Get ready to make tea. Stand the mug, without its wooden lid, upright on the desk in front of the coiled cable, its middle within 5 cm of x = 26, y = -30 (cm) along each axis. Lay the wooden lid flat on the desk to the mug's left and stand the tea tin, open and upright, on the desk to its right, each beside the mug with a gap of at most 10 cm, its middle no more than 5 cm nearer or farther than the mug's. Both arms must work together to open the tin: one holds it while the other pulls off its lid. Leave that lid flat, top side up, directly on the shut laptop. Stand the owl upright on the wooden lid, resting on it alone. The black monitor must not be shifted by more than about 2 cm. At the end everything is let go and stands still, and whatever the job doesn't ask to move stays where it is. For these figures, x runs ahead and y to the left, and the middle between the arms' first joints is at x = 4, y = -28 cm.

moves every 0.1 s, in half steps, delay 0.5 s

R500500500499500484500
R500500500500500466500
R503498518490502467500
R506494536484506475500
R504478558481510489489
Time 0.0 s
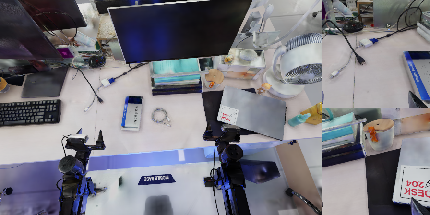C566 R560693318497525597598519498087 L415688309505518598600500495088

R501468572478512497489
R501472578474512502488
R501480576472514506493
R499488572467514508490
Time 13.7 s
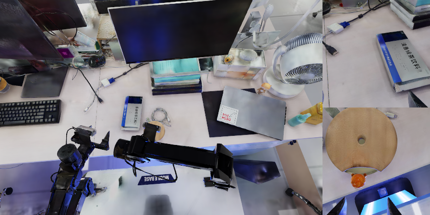C566 R485688293511591541597499475039 L427687309528543586595499469088

R571490516510500499500 L550498495475534516500
R571492516508500497500 L548498495477532519500
R571492516508500497500 L546500495477532521500
R573492517510500497505 L544500495477532523500
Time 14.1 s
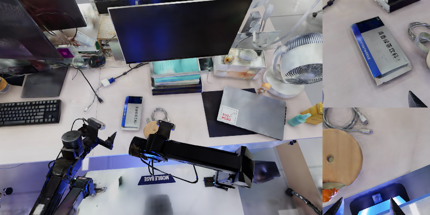C566 R501684295513589545596500473046 L438687309541563566585499448088

R575494517510500497505 L542500495479532523500
R573494517510500497500 L543500493480532525500
R571496516508498497500 L541500493480532525500
R571496516508498497500 L541502493482532527500
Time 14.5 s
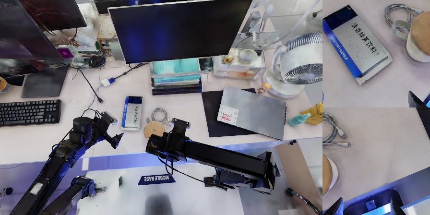C566 R514683297514587547596499473046 L446687309545575549574499433088

R571496516508498497500 L539502492482532529500
R571496516508498497505 L539504492484534529500
R571498518510498495505 L537504492484532529500
R571500516508498495500 L537508490486532531500
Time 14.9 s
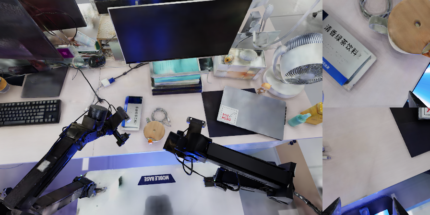C566 R530681299515585551596500472051 L456686310540587527557499418088

R571498516508498495500 L535510490488532531500
R567498516506496496500 L533514490490532531500
R565500516506496496500 L531516490490532531500
R565500516506494496505 L529520490492532534500
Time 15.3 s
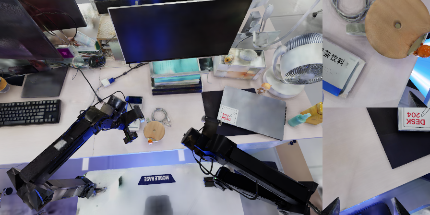C566 R543681301515583554596501472055 L464686310530594513541499409088

R563500516506492496505 L527520490494534534500
R563498518508492497500 L511510491495522522500
R561498522508490497500 L497502492497508512500
R563496522508490497500 L488494495
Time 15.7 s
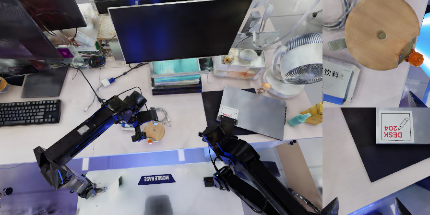C566 R559681303518580557595501469056 L473690310511599502520500402088

R563494524510490497500 L492496498
R565494524510490497505 L492496496
R567494524510490497505 L492496496
R567492522510490495505 L494498496
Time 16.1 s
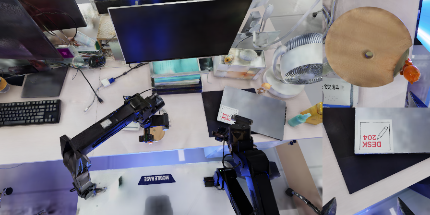C566 R572681304520578559595501467060 L477692309500600499508499400088

R569490522512490495500
R571488524512492495500
R573486525512492493500
R573484523512494493500
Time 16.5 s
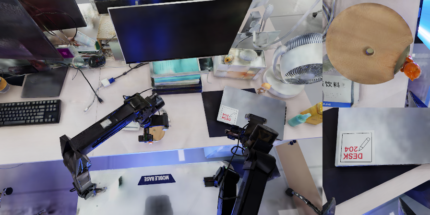C566 R585682306519577561594502467064 L476692309499600499508499400088

R573486521512494493500
R575486521512494493505
R575486521512496493505
R575486521512496493500
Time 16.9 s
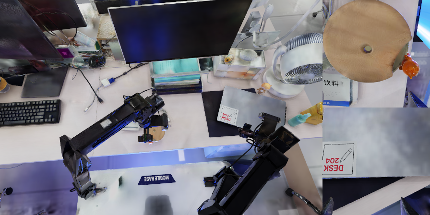C566 R598682309519575564595503469066 L476692309499600499508499400088

R575486521512496495500
R575486521512496495500
R575486521512496493500
R575488519510496493505
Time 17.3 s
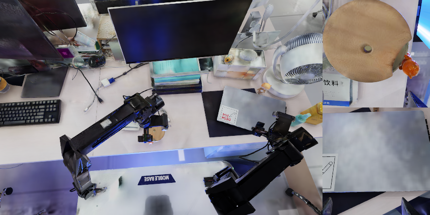C566 R612682311520572567595503469071 L476692309499600499508499400088

R575486519510496493505
R577488517512496495505
R577488517512498495500
R573488517510498495500
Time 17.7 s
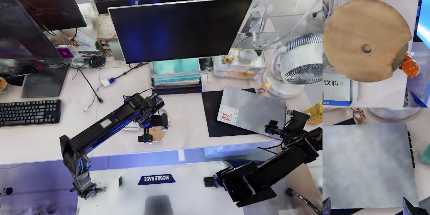C566 R627682313521568570595504468071 L476692309499600499508499400088

R573486519510496493500
R575488517512496493500
R573490517510498495500
R573488517510498495505
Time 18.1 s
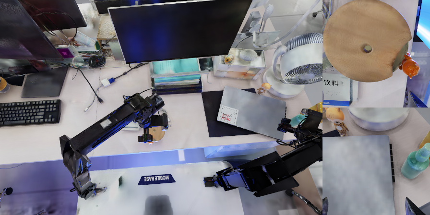C566 R643681316522565573595504468077 L476692309499600499508499400088

R575488517510496495505
R573488515510496495500
R571490515510498495500
R563490514510498497500
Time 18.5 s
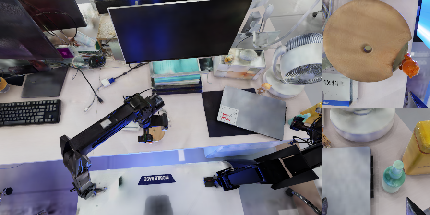C566 R655681318523562575595503468077 L476692309499600499508499400088

R555490512510498497500
R546490509508498497500
R526492508506498498500
R520492507506498498505
